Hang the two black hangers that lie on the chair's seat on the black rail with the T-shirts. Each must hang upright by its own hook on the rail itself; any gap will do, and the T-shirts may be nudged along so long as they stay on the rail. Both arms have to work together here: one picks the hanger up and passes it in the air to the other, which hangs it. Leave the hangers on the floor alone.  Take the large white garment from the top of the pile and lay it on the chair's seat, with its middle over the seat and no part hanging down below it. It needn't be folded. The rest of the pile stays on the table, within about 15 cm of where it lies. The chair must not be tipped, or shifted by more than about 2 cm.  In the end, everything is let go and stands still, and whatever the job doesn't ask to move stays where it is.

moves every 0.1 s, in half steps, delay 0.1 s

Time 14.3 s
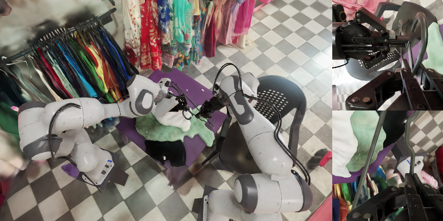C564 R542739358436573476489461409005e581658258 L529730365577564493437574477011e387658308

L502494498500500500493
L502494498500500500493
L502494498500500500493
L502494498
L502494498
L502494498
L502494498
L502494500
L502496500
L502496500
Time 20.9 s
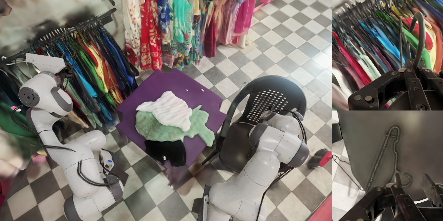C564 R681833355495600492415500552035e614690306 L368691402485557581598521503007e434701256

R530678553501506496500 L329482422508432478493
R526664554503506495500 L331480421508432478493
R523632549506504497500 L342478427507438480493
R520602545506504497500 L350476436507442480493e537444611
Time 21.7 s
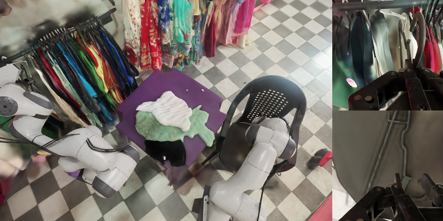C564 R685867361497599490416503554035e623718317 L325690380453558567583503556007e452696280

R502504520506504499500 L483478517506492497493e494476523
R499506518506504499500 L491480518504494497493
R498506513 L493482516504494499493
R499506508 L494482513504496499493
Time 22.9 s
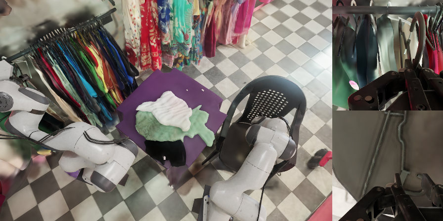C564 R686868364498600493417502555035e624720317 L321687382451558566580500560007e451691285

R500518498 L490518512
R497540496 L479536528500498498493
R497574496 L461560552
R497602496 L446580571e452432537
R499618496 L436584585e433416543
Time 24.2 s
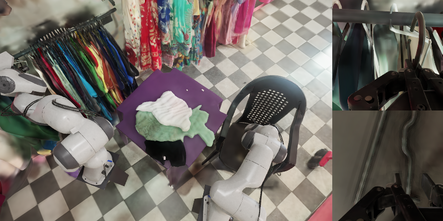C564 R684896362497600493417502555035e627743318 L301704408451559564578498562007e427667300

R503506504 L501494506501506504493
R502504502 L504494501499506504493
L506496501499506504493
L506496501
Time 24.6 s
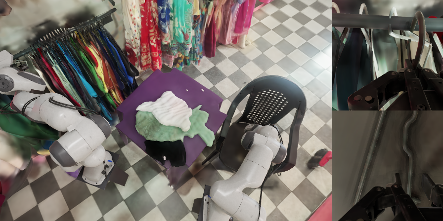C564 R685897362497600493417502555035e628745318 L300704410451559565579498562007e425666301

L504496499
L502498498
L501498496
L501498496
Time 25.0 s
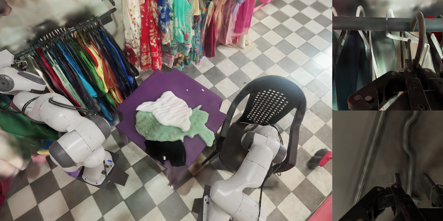C564 R685897362498600493417502555035e628745318 L300704410452558565580499560007e424666301

hold
hold
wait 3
L502504498
L502504498
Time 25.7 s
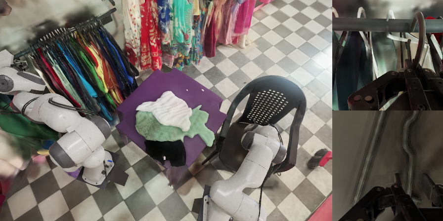C564 R685897362498600493417502555035e628745317 L300703410451558566580499560007e424666300

L502504498
R500500500498498500464 L492504512
R500502498498498500464 L482506524
R500502498498498500467 L472506536
R500502498498498500477 L462504550
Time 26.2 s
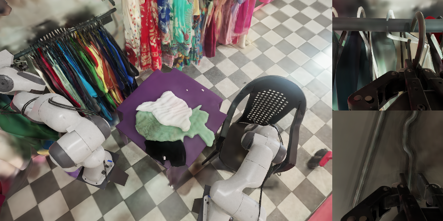C564 R685897362497600493417502555012e628745317 L300704411452558566580499560007e423665301

R500502498498500500487 L456500559
R500502500498500500494 L451500566
R502502498500500498494 L449500566
R502502498500500498494 L447502565
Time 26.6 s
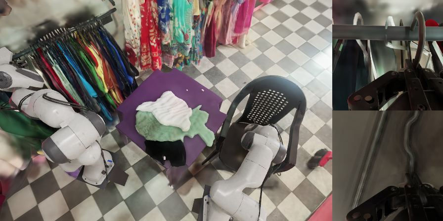C564 R685897363497600493416502555005e628745317 L297704416452558566580499560007e419663304

R497492492 L455514551
R490482490 L461528540
R470476469 L471538528
R450470448 L478540522
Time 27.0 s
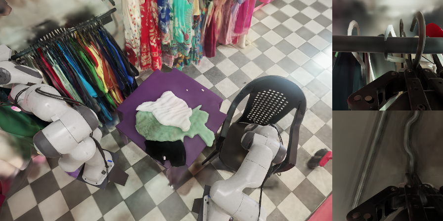C564 R685897362497600493416502555005e628745318 L292707421452558566580498560007e412661308

R426462430 L485542519
R408454421 L490544514
R400414431 L492534510
R398376445 L491522506
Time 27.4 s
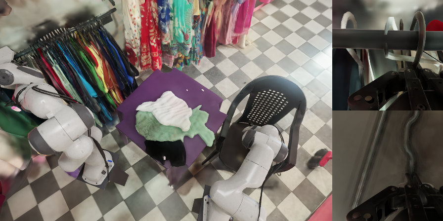C564 R678896355499600492417503556005e626738318 L291712423452558566580498560007e408660310

R406334466 L491512504
R409306480 L490506502
R412292484 L492506503
R413290479 L492506503
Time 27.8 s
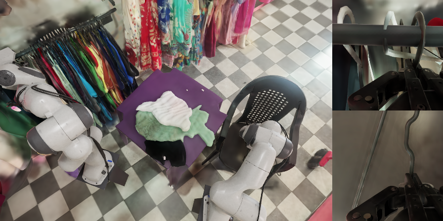C564 R669880353498600492416503554005e621720318 L291713423452558566580498560007e407659310

R416308473 L494506503
R417326469 L494506503
R429362466 L496502501
R439390467
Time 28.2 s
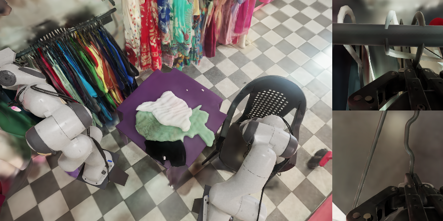C564 R661856355499600493416503554005e612699314 L290714423452558565580499560007e407659311

R455428466
R468454467
R474472470
R479480475
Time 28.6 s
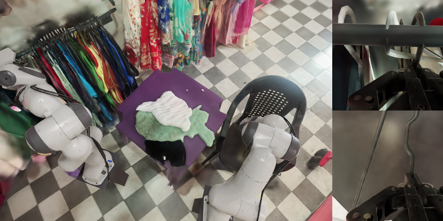C564 R657847354498600493416502555005e608690310 L290714423451558565580499560007e406659311

R480482479
R481480483
R483480485
R488484490
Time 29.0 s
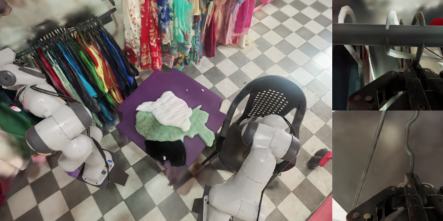C564 R656846352498600492416503555005e607689309 L290714423451558565580499560007e406659311

R493488493
R499496496
hold
R504506501
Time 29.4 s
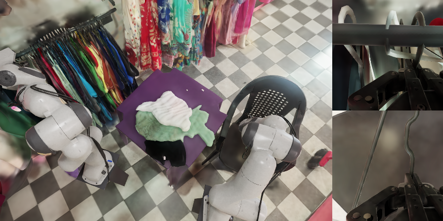C564 R654844351498600492416502555005e606687308 L290714423451558565580499560007e406659311

R505506503
R505506505
R505506505
R505506505
R505506505
R505506505
R505506503
R503506504
R503506504
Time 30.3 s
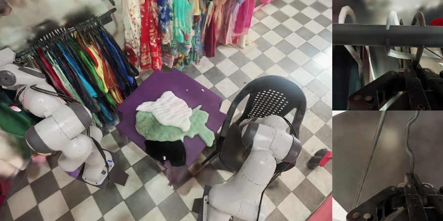C564 R654844350498600493416502555005e606687308 L290714423451558565580499560007e406659311

R503504504
R503502504
hold
hold
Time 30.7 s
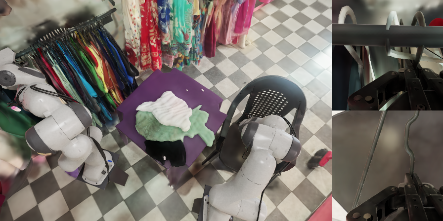C564 R655844351498600492416503555005e606687308 L290714423452558565580499560007e406659311

hold
hold
hold
L500500502500500500515
L500500500500500500515
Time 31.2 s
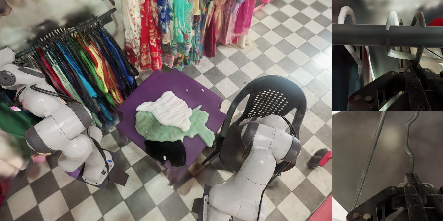C564 R655844351498600493416503555005e606687308 L290714424452558565580499560007e406659311

L500500500500500500515
L500498500500500500507
hold
hold
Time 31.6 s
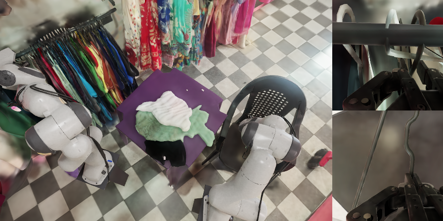C564 R655844351498600493416503555005e606687308 L290715424452559565580498560022e406659311

hold
hold
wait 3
L513486483
L524472467
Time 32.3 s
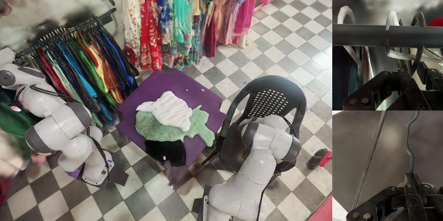C564 R655844351498600493416503555005e606687308 L290714424452558566580498560022e407659310

L549450444
L571432424498502502500
L617440428498516509500
L655458439494528513500
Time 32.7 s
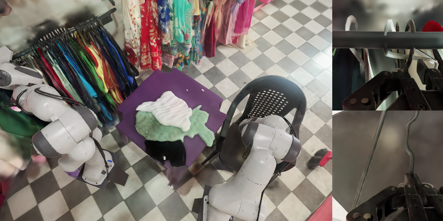C564 R655844351498600493416503555005e606687308 L295706420454558567582498557022e414662306

L686482460491540518500
L701500477491550520500
L703510485490554522500
L699514490492556522500
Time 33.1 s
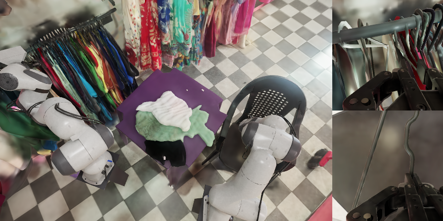C564 R655844351498600493416503555005e606687308 L320700418465557574592507539022e428670292

L694514491492558522500
L691512489494558521500
R496474499 L689512486494558523500
R493450497 L686512484496558523500
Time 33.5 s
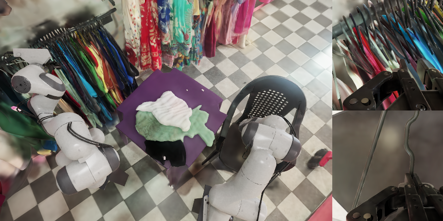C564 R655844351498600493416503555005e606687308 L350700420483558580598518508022e431679276

R491402494 L685514480498560525500
R488362488 L685516478498560525500
R479324484 L687518476500560524500
R466304480500500502494 L686518474500560524500
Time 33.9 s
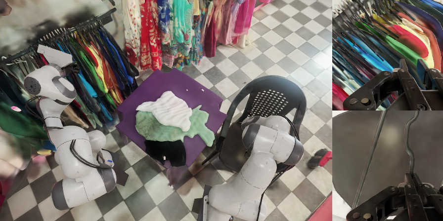C564 R656834352498600492416503554005e603681302 L379700419503558581593529477022e426686262

R439302479505490507494 L684518470502560524500
R419308480508482511494 L683518466504562524500
R391324481513468516494 L682520462508564523500
R371340485516456521494 L680522461508564521500
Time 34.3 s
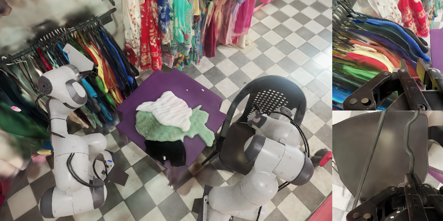C564 R650805352495600494413499549005e596667283 L408700416522559577576540448022e416690253

R352362491519444527494 L679524457510566521500e416500475
R340378495522434531494 L678524453510566521500
R331396501524430532494 L676526449512568520500
R326408508527428536494 L676526449512570520500
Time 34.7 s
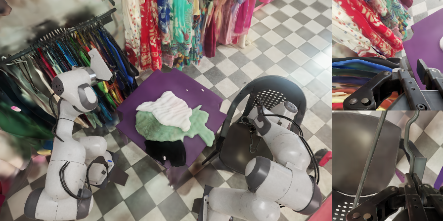C564 R632784351484599498404485523005e591659263 L436702409541559569549550428022e404690250

R325418510527428538494 L675524447514574520500
R327424511527428538494 L675522447516574519500
R330426513527428538494 L671522446517576517500
R332426515527428538494 L667524445519574515500
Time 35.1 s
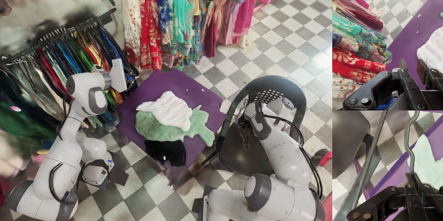C564 R604770352466594500408467480005e588658251 L465706397561561551507560420022e391684253

R334424516528428540494 L659526444521574514500
R337422520526428540494 L650528442523574512500
R340420523525428538494 L641530439522574510500
R340420527525428538494 L633530439524574510500
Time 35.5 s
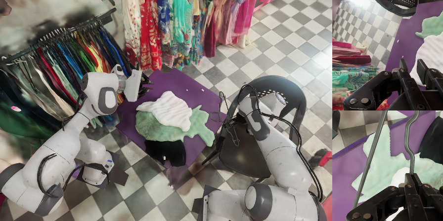C564 R583761353452588495426457448005e588658248 L485709387571562533475566430022e383677262

R341420529525428538494 L625532436524574508500
R341422531525428538494 L618532434523574506500
R352430533523432536494 L606530436521570504500
R362438536521436535494 L597528439519568503500
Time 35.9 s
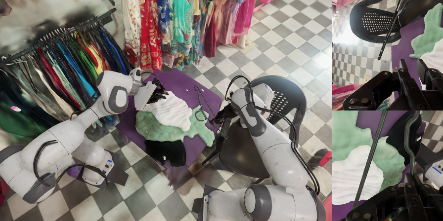C564 R560748353441579485459455421005e588658250 L502714375577563512448572455022e381669274

R388452535517450527494 L579522453513554502500
R411464535512460522494 L563518466510542500500
R443480531507476517494 L541512482504524499500
R466488527504486511494 L523506494502512500500
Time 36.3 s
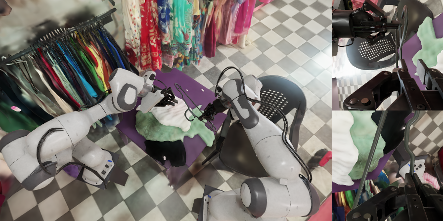C564 R545741355438574475486458410005e586658256 L513718367576564496437574477022e383664283

R480494524502494510494 L512502498
R484496521501498508494 L506500499
R483496519501498508494
R483496519501500508494
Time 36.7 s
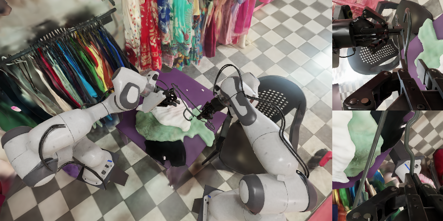C564 R543740356437573474490459409005e585658258 L515718367576564494436574481022e384663286

R487498517501500506494 L500504500
R492500512 L500504502
R495500507 L501504504
L500502502
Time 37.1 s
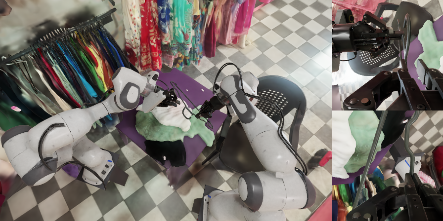C564 R542740358435572474491459409005e585658260 L515718366576564493436574480022e384663287

hold
hold
hold
hold
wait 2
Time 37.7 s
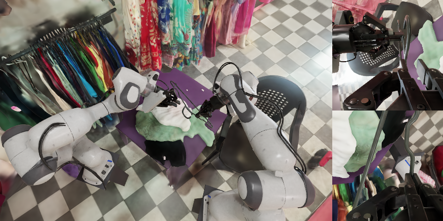C564 R542740358435571474491459409005e585659261 L516718366576564493436574480022e384662287

hold
hold
hold
L514514499498500500522
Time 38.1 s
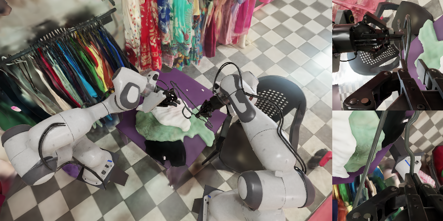C564 R542740358435571474491459409005e585659261 L516718366577564493436574480022e384662287

L528528499496498501522
L550546497494498501520
L570560495492498499512
L575558496491498498500
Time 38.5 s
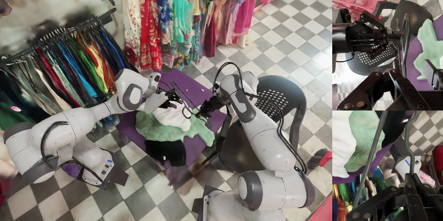C564 R542740358435571474491459409005e585659261 L518722366576565494435574479042e385661290

L571550497493498497500
R502502498 L549532501
R502504498 L531514504
R502504498 L519502503
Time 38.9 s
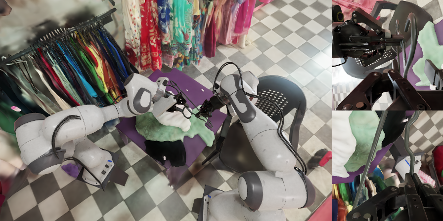C564 R542739358435571474491459409005e585658261 L526729365575565493435572476044e391660296

R502504498 L511496502
L508498501
L506498501
L506500501
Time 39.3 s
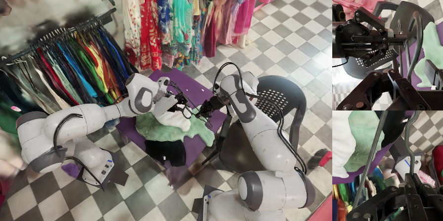C564 R541740358435571474491459409005e585658261 L528729366576564492436573476044e392659298

L504502501
L502502502
L501502504
L499500504
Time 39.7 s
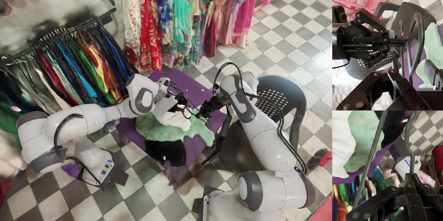C564 R542740358435571474491459409005e585658261 L528729365577564492436573476044e392659298

hold
hold
hold
L500500498498500500460
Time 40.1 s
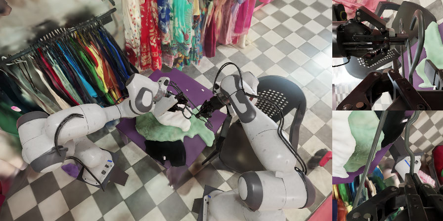C564 R542740358435571474491459409005e585658260 L528729366577564493437574476044e392659298

L500500498498500500460
L500500498498500500460
L500500498498500500467
L500500498498500500476
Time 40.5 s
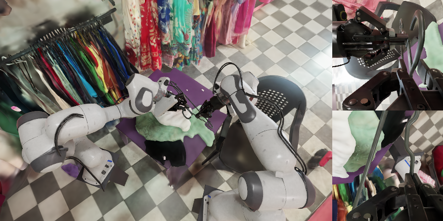C564 R542740358435571474491459409005e585658260 L528729366577564493437574476020e392659298

L500500498498500500485
L500500498498500500493
L500500498498500500493
L500500498498500500493
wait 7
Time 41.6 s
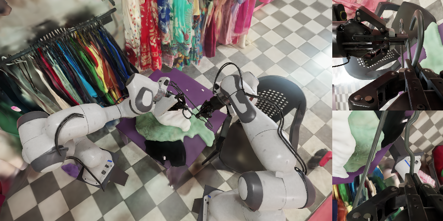C564 R542740358435571474491459409005e585658260 L528729366577564492436573476007e392659298

hold
R500500500500500500540
R500500500500500500540
R500500500500500500540
R500500498500498500533
